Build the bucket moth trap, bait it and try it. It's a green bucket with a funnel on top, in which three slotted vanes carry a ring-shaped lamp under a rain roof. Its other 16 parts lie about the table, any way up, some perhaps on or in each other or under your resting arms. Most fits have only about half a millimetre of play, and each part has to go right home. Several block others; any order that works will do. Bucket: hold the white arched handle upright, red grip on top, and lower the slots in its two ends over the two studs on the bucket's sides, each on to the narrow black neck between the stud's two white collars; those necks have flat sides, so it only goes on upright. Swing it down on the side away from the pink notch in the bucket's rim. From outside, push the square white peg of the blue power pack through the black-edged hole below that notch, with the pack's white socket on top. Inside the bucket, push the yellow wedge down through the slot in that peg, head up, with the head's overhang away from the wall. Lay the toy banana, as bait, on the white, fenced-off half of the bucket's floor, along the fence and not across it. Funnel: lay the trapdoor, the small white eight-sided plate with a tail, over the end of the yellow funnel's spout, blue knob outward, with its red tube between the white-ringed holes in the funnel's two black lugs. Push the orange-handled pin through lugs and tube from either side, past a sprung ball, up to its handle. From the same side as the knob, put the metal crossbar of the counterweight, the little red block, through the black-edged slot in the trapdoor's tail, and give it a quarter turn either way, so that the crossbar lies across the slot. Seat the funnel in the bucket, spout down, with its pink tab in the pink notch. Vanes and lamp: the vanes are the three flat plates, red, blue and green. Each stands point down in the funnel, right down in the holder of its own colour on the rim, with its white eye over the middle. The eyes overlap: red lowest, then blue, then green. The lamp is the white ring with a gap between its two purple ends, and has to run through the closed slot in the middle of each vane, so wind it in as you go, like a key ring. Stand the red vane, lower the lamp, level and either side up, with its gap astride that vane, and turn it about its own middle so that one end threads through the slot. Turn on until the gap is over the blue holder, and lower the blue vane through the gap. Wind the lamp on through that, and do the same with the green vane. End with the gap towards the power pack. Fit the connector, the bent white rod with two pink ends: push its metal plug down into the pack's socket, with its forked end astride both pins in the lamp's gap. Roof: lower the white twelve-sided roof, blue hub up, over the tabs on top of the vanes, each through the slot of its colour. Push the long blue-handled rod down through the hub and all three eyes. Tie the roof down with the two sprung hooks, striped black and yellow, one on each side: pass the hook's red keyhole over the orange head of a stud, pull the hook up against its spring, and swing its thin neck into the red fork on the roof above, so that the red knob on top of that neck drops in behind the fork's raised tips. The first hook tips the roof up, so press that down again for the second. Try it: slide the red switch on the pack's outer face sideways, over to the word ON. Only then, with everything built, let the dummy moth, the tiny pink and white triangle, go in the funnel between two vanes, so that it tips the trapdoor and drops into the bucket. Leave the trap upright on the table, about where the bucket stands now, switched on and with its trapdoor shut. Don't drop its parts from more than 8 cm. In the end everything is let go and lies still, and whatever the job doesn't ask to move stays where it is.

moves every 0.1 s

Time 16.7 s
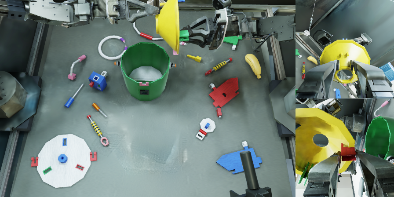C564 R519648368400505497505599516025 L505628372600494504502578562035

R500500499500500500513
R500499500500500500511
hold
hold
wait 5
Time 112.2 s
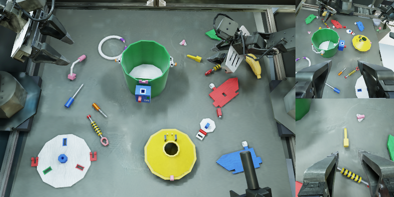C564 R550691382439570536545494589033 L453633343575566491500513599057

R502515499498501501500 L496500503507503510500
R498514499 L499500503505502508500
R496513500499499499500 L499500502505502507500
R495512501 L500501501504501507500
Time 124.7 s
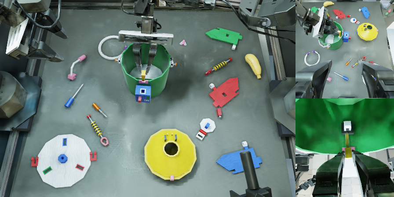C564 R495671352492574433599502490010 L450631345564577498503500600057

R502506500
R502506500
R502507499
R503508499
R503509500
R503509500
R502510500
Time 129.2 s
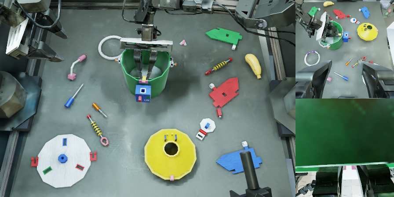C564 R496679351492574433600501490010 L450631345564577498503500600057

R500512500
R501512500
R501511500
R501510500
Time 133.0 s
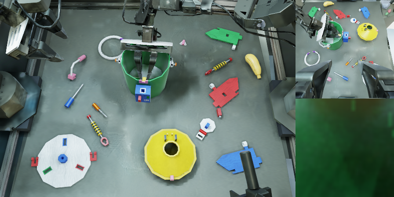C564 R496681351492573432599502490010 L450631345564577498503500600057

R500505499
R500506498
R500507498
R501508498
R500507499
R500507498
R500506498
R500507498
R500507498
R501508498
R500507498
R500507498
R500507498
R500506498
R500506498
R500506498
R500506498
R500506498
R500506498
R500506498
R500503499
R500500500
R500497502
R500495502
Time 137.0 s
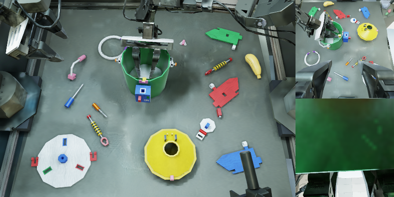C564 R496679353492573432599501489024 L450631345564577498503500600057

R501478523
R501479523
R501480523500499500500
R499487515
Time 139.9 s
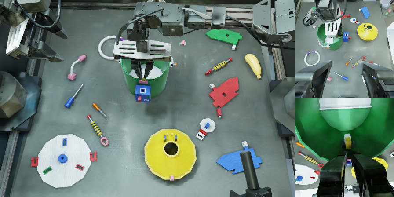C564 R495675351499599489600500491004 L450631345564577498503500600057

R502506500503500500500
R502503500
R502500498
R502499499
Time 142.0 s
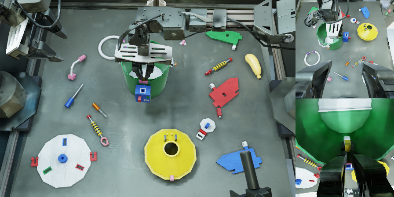C564 R496677351499600492600500491004 L450631345564577498503500600057

R500506500
R501506499
R500507500
R501507499
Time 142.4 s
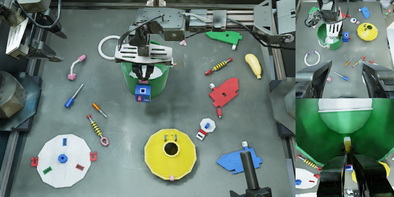C564 R495678351499600492600501491004 L450631345564577498503500600057

R500508499
R501508500
R501508499
R501508500
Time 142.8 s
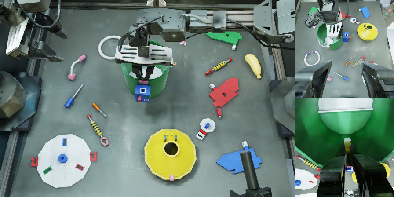C564 R495679351498600492600501491004 L450631345564577498503500600057

R501509499
R501507500
R501507499
R502507500
R502507500
R502507500
R501506500
R501505500
R501506500
R501505499
R501505500
R501505500
R501505499
R501505499
R501506499
R501506500
R501505500
R501505499
R500504500
R501505500
R501506500
R501505500
R500505500
R501492501
R503479503
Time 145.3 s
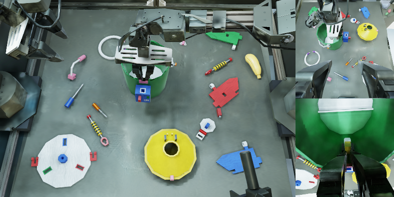C564 R495679351498600492600501491004 L450631345564577498503500600057

R508473504
R510469507
R520469511501498504540
R530471516502498504540
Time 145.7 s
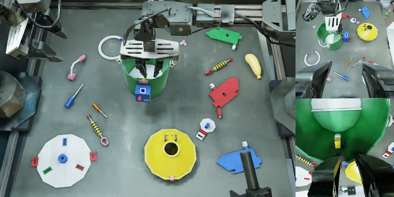C564 R502672351501600491600498494027 L450631345564577498503500600057

R529478515502498503535
R531484514501498502516
R535489514501497502506
R538488515502498502500
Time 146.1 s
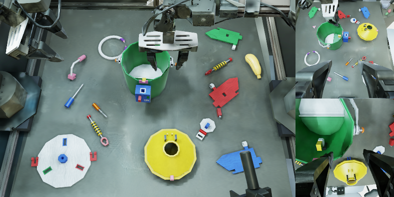C564 R514669355501600493600499497052 L450631345564577498503500600057

R527491513502499502500
R527493513501498502500
R533496513501497502500
R538494515502497502500
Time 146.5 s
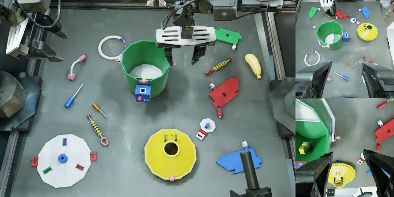C564 R523668358500600494600500501052 L450631345564577498503500600057

R527495513
R527498512502499502500
R532501512501498502500
R538501515502497502500
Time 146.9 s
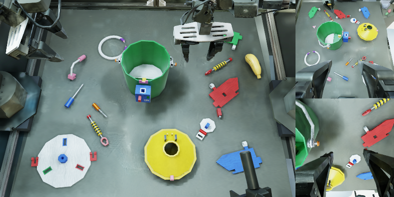C564 R536668362499600496600501504052 L450631345564577498503500600057

R527500513
R527502512501498501500
R532505511501498500500
R537507513502498501500
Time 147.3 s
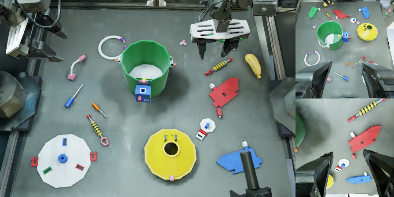C564 R548670365499600497600501508052 L450631345564577498503500600057

R527505511
R527507511501499500500
R531510511501497500500
R536512513501497500500
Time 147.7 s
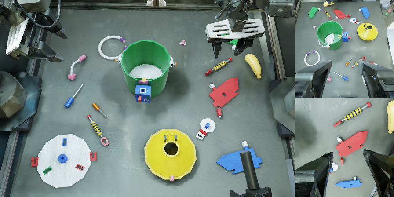C564 R559673368498600498599502511052 L450631345564577498503500600057

R526508510
R526510509501499500500
R530513511501498500500
R536515514502498501500
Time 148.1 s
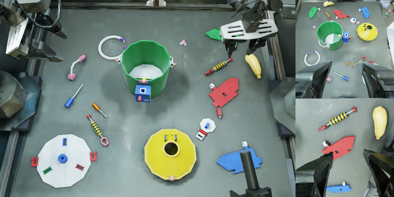C564 R569677370498600500599502515052 L450631345564577498503500600057

R526511510
R525513509501499500500
R529516510501497500500
R534518512
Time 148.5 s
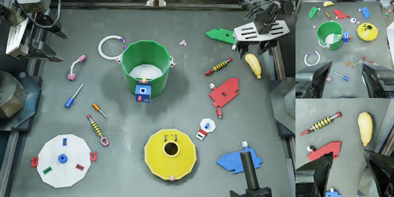C564 R580682373498600502598502518052 L450631345564577498503500600057

R525513510
R520514507500499500500
R517515506
R517515506
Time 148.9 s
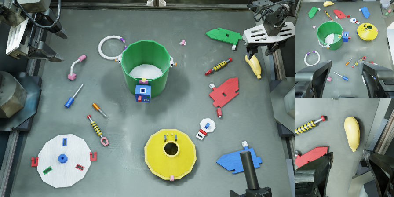C564 R587686376497600503598502520052 L450631345564577498503500600057

R514513505500500500500
R508508504
R504508503
R501509502
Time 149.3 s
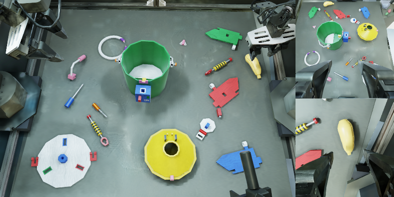C564 R590689376497600504598502520052 L450631345564577498503500600057

R502511501
R501511501
R502511501
R502511501
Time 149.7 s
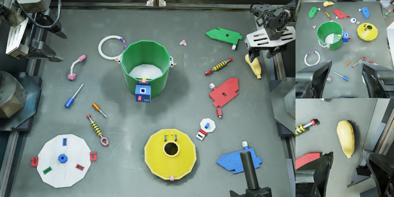C564 R590692377497600504598502520052 L450631345564577498503500600057

R502510501
R501506501
R501503501
R501502500
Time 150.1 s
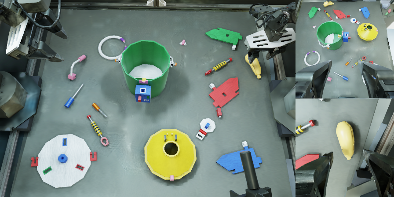C564 R590694377497600504598502520052 L450631345564577498503500600057

R501502501
R501502500
hold
hold
hold
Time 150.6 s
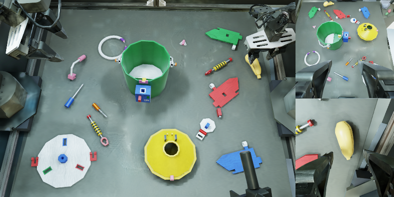C564 R591694377497600503598502520052 L450631345564577498503500600057

hold
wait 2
R499506501502499497500
R499511502503499495500
R497514501504498494500
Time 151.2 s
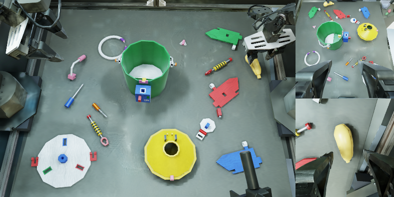C564 R591696378501600505598498519052 L450631345564577498503500600057

R498510498503498496500
R500509497501498498500
R501509498
R501510498
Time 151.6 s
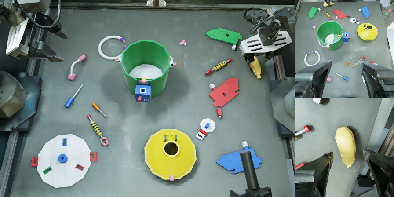C564 R590699378503600507598496521052 L450631345564577498503500600057

R502509498
R502509498
R502508498
R502505498
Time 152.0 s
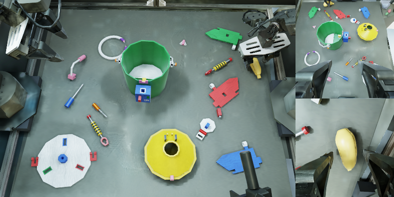C564 R590702378503600507597496522052 L450631345564577498503500600057

R502503498
R502502497
R502501497
R502501497
R502501498
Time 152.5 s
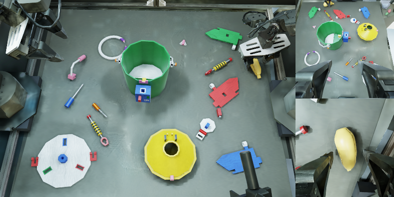C564 R590702378504600506597495522052 L450631345564577498503500600057

hold
hold
hold
hold
R500500500500500500460
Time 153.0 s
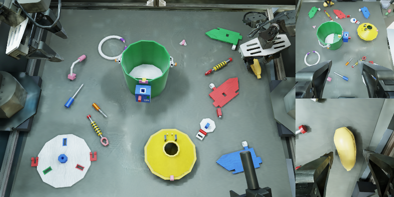C564 R591702377504600506598495522052 L450631345564577498503500600057

R500500501501500500460
R500500500500500500461
R500500500500500500472
R500500500500500500473
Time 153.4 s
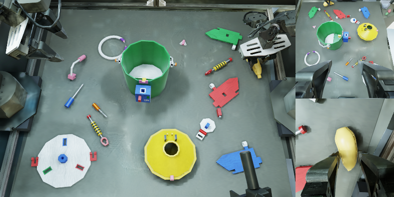C564 R591702378504600507598495521028 L450631345564577498503500600057

R499500500500500500473
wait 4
R499488500
R499475500
R488466500501496500490
R477464500501491500490
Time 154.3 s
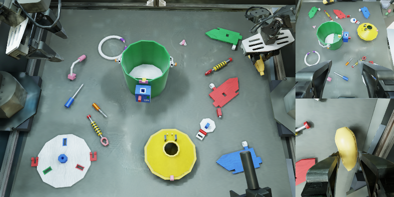C564 R590695377505600506597494522028 L450631345564577498503500600057

R480476500501492500490
R476478499501491501490
R471476499501489501490
R464472498501487500490
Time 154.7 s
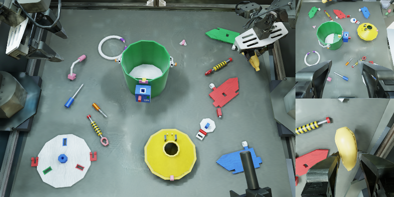C564 R581687376504600507594494533028 L450631345564577498503500600057

R472479499501490501490
R471480499501490501490
R467479499501488500490
R462476496501485500490
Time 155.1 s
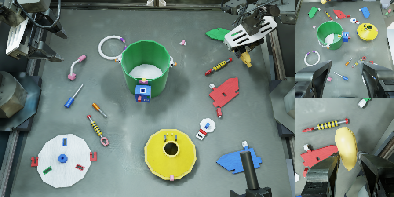C564 R572681375504600507589493545028 L450631345564577498503500600057

R471482497501488500490
R471482499501489500490
R466480499502487501490
R460477498502485501490
